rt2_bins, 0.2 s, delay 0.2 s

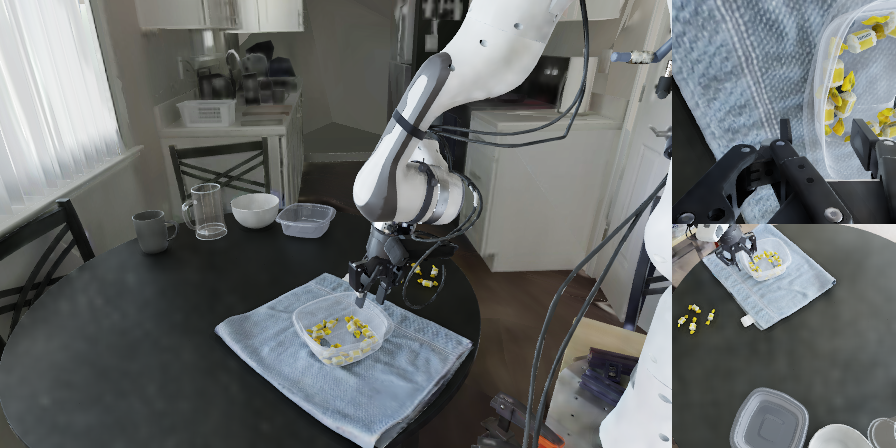R 492 -88 69, 17 15 -97, 40 89 21, 49. Camera 125 546 562, 53 -75 -40, -82 -57 -2

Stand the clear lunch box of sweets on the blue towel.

0 128 128 154 129 128 129 0
